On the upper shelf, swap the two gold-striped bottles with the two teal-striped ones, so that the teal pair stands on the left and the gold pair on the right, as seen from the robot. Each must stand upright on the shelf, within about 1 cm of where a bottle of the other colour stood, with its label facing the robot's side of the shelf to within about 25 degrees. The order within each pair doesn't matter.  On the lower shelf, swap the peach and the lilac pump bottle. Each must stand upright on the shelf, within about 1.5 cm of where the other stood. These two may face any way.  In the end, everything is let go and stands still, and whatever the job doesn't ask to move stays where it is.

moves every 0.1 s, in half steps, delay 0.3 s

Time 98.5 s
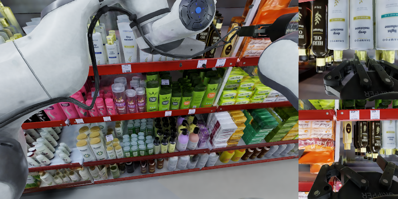C542 R581547385493534594400499493088e569573219 L523549414506531595400501506021e430560283

L504504504
L504504504
L504504504
L504504502
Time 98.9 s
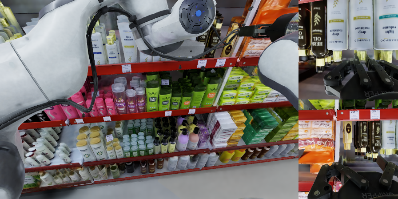C542 R581547385493534594400499493088e569573219 L523549413506531595400501506021e430559281

L504504502
L504504502
L504504502
L504504502
L504504502
L504504502
L504504502
L504504502
L506504503
L506504503498502500519
L506504501498502500519
L506504501498502502519
L504500500500502502512
L502482496
L501466492
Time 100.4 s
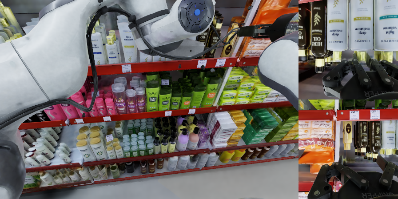C542 R581547385493534594400499493088e569573219 L523549414506532595400502506034e430559282

L499452488
L497444486
L493456461
L490470437
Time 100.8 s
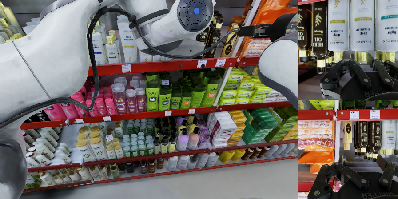C542 R581547385493534594400499493088e569573219 L524548414507532595400501507040e430560282

L485484418500494502500
L478488412502492504500
L469494417505490507500
L462500428505490509500
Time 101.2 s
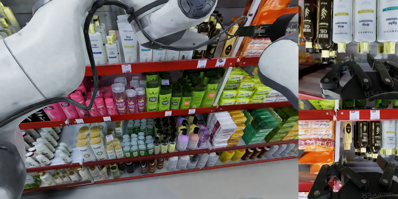C542 R581547385493534594400499493088e569573219 L526543410511533594401504510040e430559280

L461506444505490509500
L462508458505492507500
L463508469505492507540
L464508475505492507540
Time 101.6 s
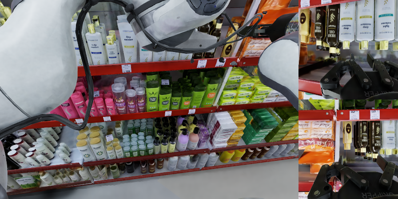C542 R581547385493534594400499493088e569573219 L527541399511533594401504510040e430557271

L464506475505492507540
L466506473506492505536
L466504473506492505524
L466504477505492507512
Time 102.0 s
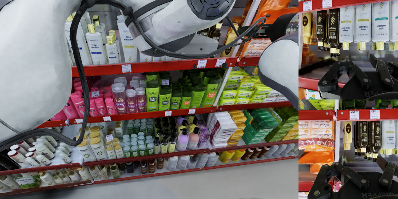C542 R581547385493534594400499493088e569573219 L526541395511533594401503510065e430555265

L466504481505492507500
L467506487506492505500
L469506491504492504500
L468506493504492504500
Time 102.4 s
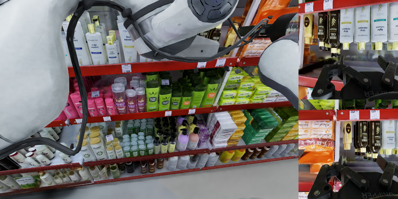C542 R581547385493534594400499493088e569573219 L526541393511533594401503510088e430555263

L470506493504492504500
L473504492504492504500
L481500490504494502500
L491498489
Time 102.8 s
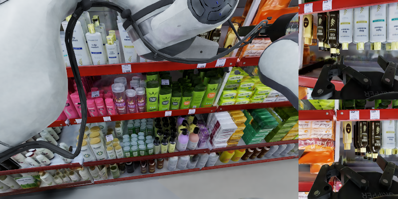C542 R581547385493534594400499493088e569573219 L525541392510533594400503509088e430555261

L497496492
hold
L504500502
L503500506
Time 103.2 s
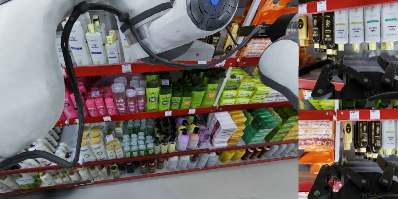C542 R581547385493534594400499493088e569573219 L521541391506532595400500506088e430555258

L505502507
L506500505
L508502505
L508502505
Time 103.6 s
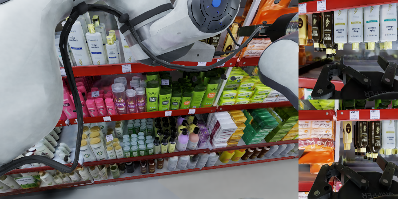C542 R581547385493534594400499493088e569573219 L521541391505531595400501506088e430555257

L508502505
L508500505
L506500503
L506498501
L506496501
L504494498
L504494498
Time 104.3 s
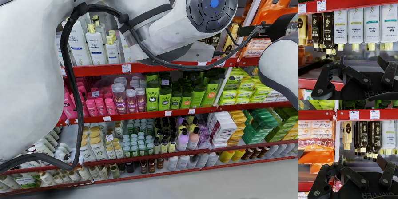C542 R581547385493534594400499492088e569573219 L521542391506532595400501506088e430555257

L504496500
hold
hold
hold
hold
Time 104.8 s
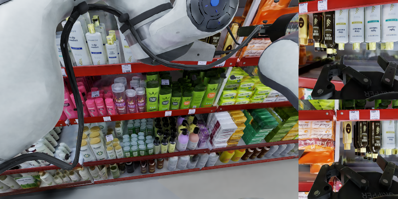C542 R581547385493534594400499492088e569573219 L522541391507531595400502506088e430555258

hold
L496498498
L496498498
L496498500
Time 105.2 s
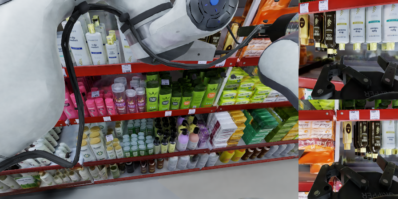C542 R581547385493534594400499492088e569573219 L522542391507532595400502507088e430555258

L496498500
hold
hold
hold
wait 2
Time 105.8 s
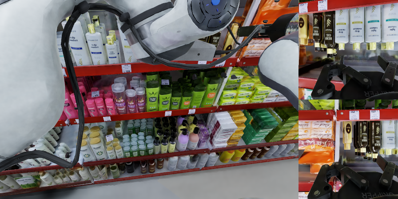C542 R581547385493534594400499492088e569573219 L522541391506532595400501506088e430555258

hold
hold
hold
hold
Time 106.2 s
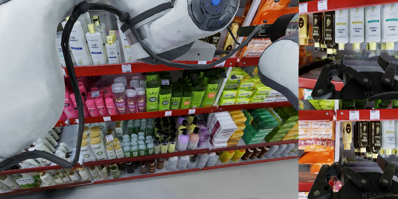C542 R581547385493534594400499492088e569573219 L522541391506532595400501506088e430555258

done
